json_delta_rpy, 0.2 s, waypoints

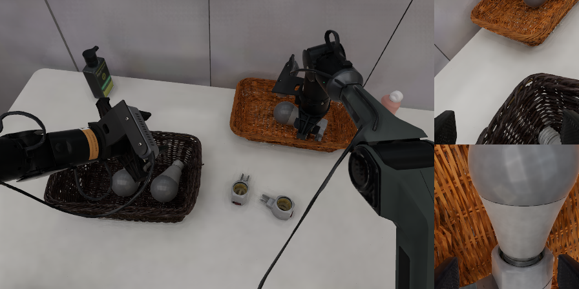R 510 -207 66, 17 -13 -98, 93 -30 20, 64. L 347 118 175, 66 -52 -54, -74 -60 -31, 68. Camera 0 -57 675, 56 8 -83, 15 -99 0

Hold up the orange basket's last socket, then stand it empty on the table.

{"right": {"position": {"x": 8.0, "y": -2.4, "z": -6.5}, "rotation": {"roll": -0.5, "pitch": -1.2, "yaw": 0.1}}, "left": {"position": {"x": -0.1, "y": 0.1, "z": 0.3}, "rotation": {"roll": 0.1, "pitch": 0.0, "yaw": 0.0}}}
